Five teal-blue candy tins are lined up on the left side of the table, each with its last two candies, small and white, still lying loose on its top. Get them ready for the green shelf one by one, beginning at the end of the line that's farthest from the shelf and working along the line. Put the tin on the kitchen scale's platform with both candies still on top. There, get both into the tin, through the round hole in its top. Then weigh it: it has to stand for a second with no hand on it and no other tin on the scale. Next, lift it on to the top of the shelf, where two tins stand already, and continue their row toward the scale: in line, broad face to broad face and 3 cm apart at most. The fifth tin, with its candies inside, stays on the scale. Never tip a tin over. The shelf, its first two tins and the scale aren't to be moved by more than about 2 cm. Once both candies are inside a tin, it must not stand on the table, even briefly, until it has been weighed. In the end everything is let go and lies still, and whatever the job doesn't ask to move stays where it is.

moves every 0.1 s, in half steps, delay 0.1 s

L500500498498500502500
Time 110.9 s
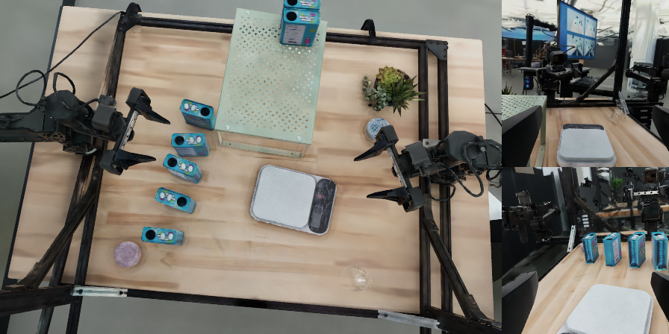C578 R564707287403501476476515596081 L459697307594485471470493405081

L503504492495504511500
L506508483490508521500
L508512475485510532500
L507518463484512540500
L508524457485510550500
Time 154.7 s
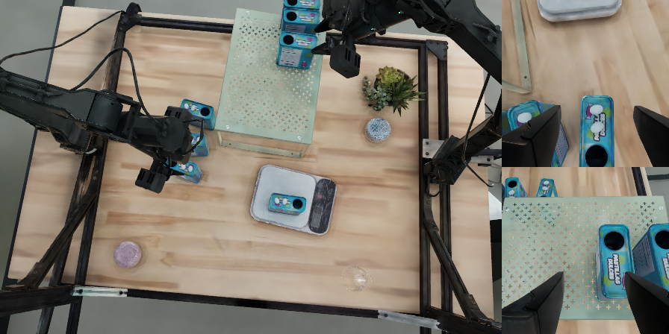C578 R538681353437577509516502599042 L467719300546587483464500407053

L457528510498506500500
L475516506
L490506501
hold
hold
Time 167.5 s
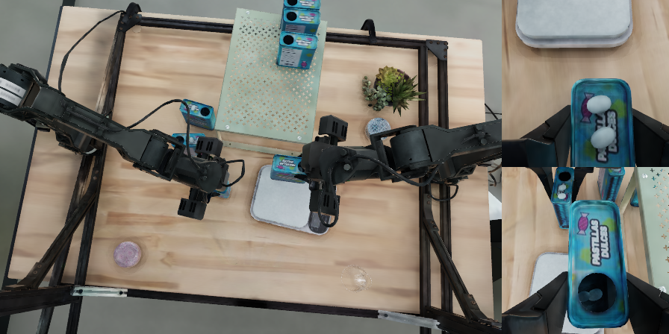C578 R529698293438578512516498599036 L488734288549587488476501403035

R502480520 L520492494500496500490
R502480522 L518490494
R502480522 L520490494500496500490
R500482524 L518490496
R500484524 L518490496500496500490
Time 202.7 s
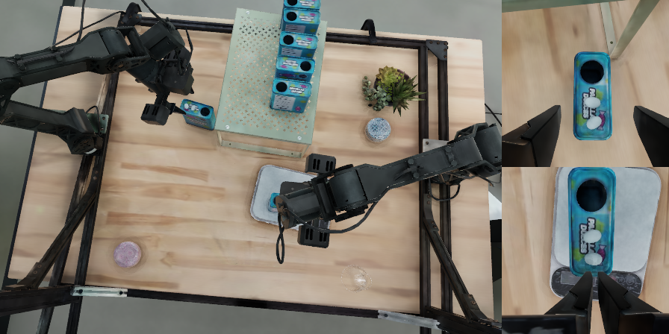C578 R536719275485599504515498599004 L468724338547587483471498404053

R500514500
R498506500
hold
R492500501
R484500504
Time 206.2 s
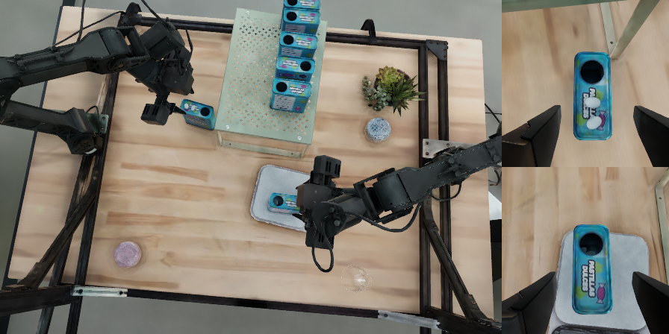C578 R530716276441580511515497599054 L468724338547587483471498404053

R504496500503500508500
hold
hold
hold
hold
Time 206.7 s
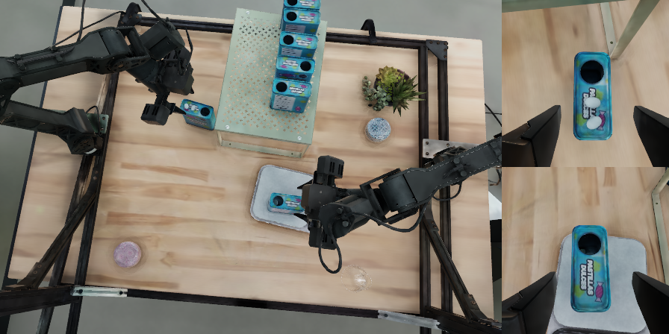C578 R530715276438577512515497599054 L468724338547587483471498404053

L508506499
L516514496
L518518496
L516520494
R496512500 L516520496500502500500
R494522497 L516520496
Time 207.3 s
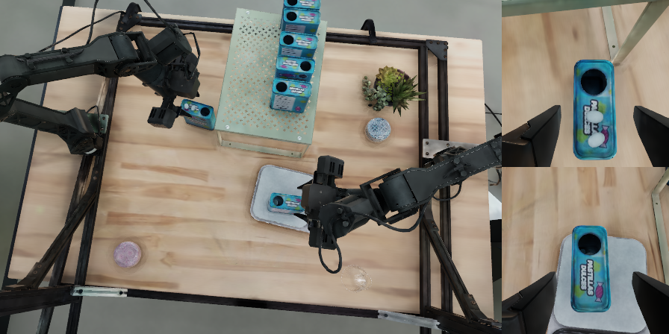C578 R530715276438577512515497599054 L471727337547586483470498405053

R494528499 L512522497
R496528498 L510520497
R498520500 L506516499
R498518500 L506514499
R498520500 L506516499
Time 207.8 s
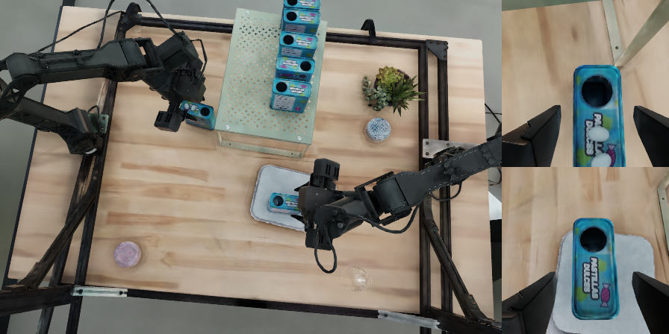C578 R529721275437577512515497599054 L474732336547586483469498405053

R498522500 L504516498
R498520500 L506512497
R498516500 L504512498
R500516500 L504512500
R500516500 L504512500
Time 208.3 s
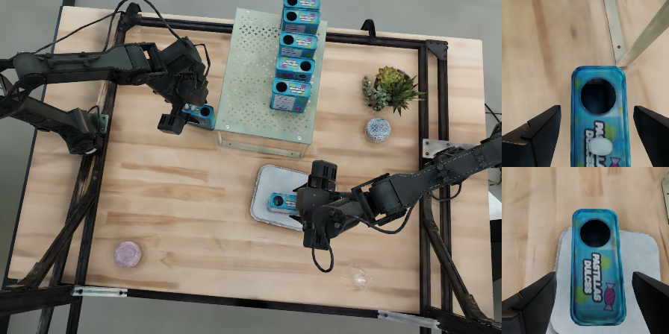C578 R529725276437577512515497599054 L475735336547586483469498405053

R500510500 L502508500
R500504500500502500471 L500504500500500500470
R500502500500502500471 L500500500500500500470
R500500500500500500482 L500500500500500500481
R500502502500500500490 L500500500500500500490
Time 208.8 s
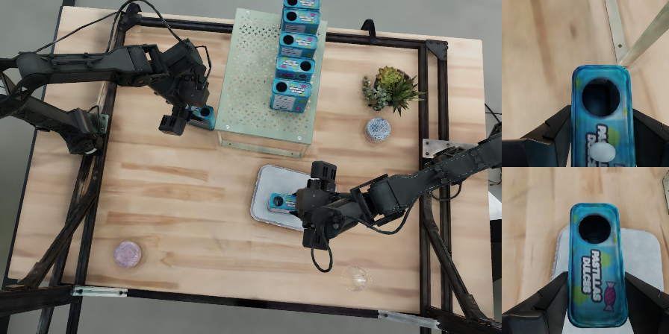C578 R529726276437577512516497599035 L475737336547587483469498405035

R500502502500500500490 L500500500500500500489
R500500500500500500490 L500500500500500500489
R500492500 L500494500
R500480500 L500490500
R500472498 L502484500
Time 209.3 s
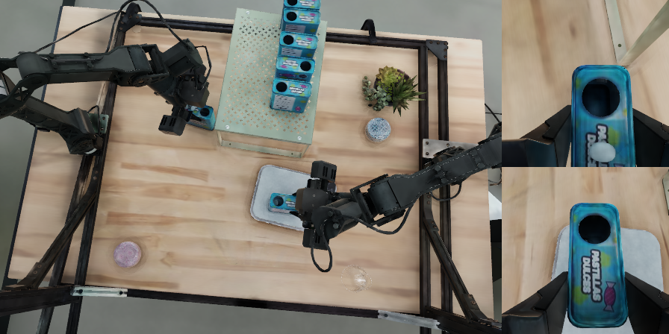C578 R529726276438577512516497599036 L475736336547587483469498405035

R500468500 L502482502
R498478500 L502486500
R498490500 L502494500
hold
hold
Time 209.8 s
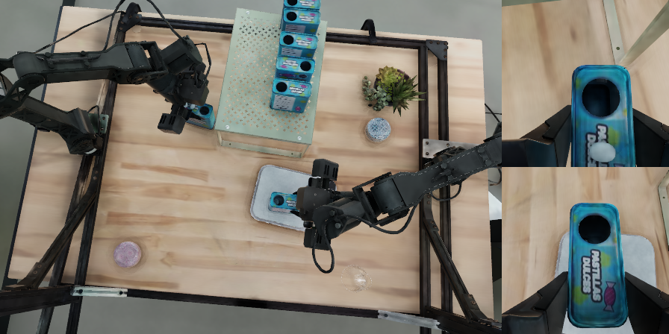C578 R529721275438577512516497599036 L475734336547587483469498405035

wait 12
R502496500 L497500488
R500488502 L496500478
R500484502 L493500471500498500490
R500482502 L493502471
R500482502 L493502471
R498484502 L494502475500498500490
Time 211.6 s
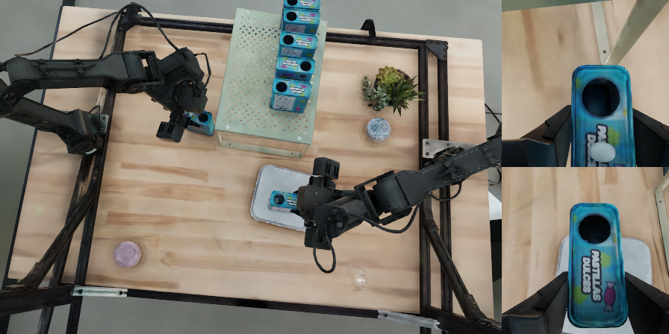C578 R529718276438577512516497599036 L474734330547587484470498405035

R500488504 L494500475
R500486504 L494502475500496500490
R501486506 L495502472
R499486508 L493502473
R499486508 L495498472
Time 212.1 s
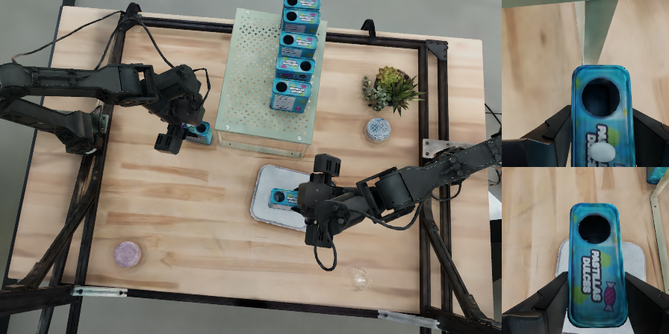C578 R529715277438577512516497599036 L473734324548587485472499404035

R499486510 L493500473498498500490
R501486510 L493500473
R501488508 L493502471
R499488510 L493502471500498500490
R499488508 L493502473
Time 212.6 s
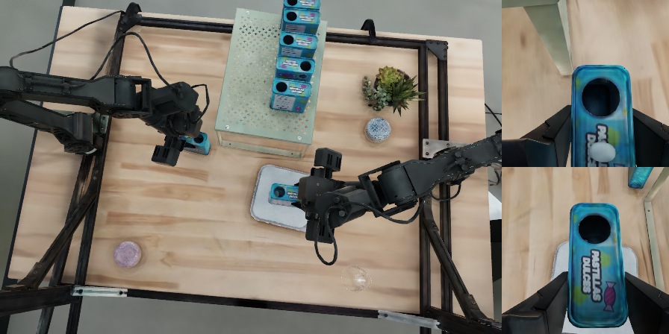C578 R528711279438577512516497599036 L471733316548587486473499404035

R501488508 L493502473500496500490
R501486510 L495500472
R501486510 L495502470
R499486508 L494500475
R499488508 L494502475
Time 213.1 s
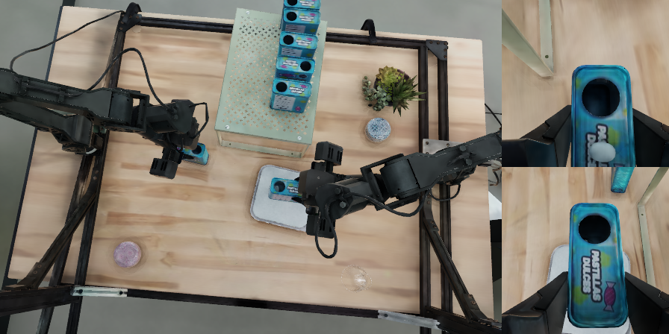C578 R528708281438577512516497599036 L470734310548587487475499403035

R499488510 L496502474500496500490
R501488512 L495502472
R501488512 L497500472
R499488512 L501500474
R499490510 L505500473500498500490
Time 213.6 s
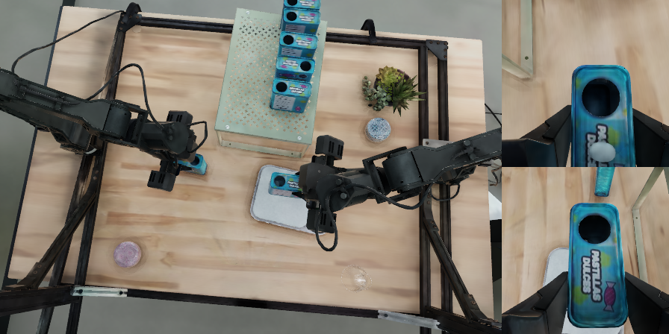C578 R528705284438577512516497599036 L469734303548587488476500403035

R501488510 L510500475
R499488512 L512500475500496500490
R499490512 L516500478
R499490512 L518502480
R501490510 L520500482500498500490
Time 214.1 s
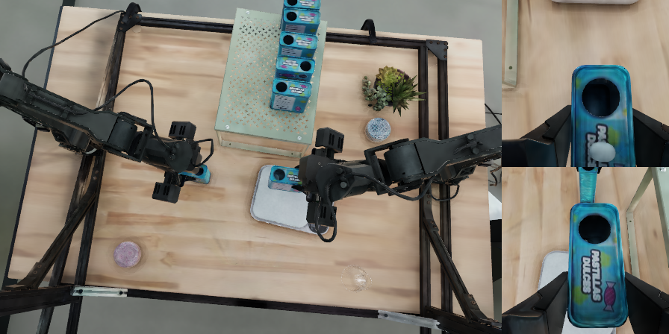C578 R528703287438578512516497599036 L472734297549587489478500402035

R501488512 L523500484
R499488512 L525500488
R499488512 L525500490500498500490
R499488512 L525498490
R499490512 L527500491
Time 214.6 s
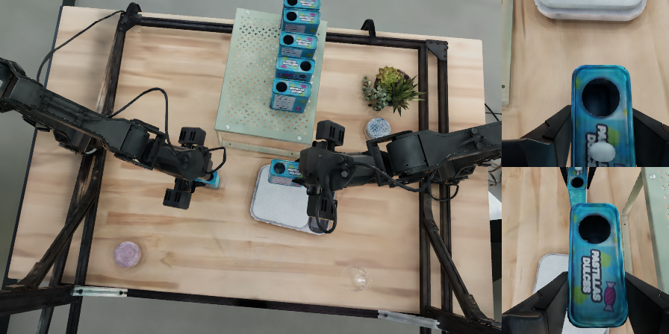C578 R528700290438578512516498599036 L478734294549587490479501402035

R501490512 L527500491500498500490
R501490510 L525498492
R501490510 L525496492500496500490
R499488512 L525496490
R499490512 L525494490
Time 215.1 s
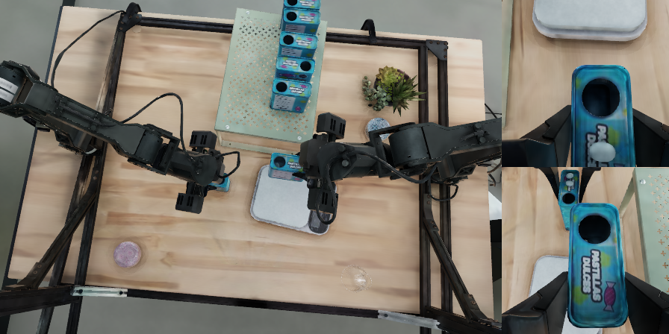C578 R528697293438578512516498599036 L485733292549587491481501402035

R499488512 L525492492
R499490510 L523488492500498498490
R501490512 L523488492
R501490512 L523488492
R499492512 L523486492
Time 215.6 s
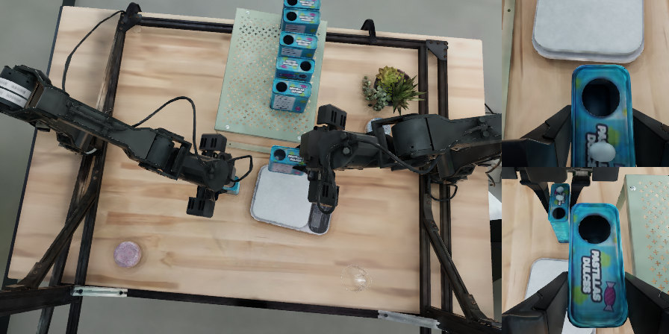C578 R528695296438578512516498599036 L491731290550586492482501402035

R499492512 L523486492500498502490
R499492512 L523486492
R499494514 L523488492
R499492512 L523490492
R499494514 L523492490500498500490
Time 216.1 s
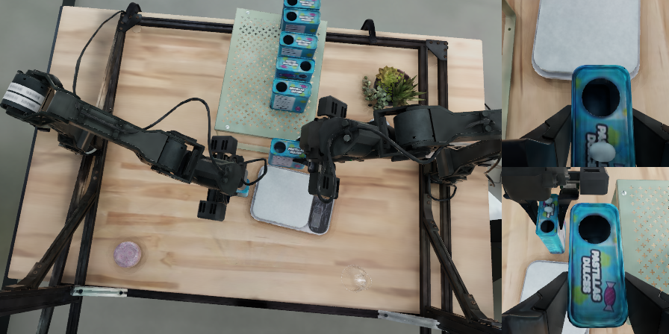C578 R528692299438578511516498599036 L498727287549587492483501401035

R499494514 L525494490
R499496514 L525496492
R499496514 L525496492
R499498514 L525500492
R499496514 L527500489
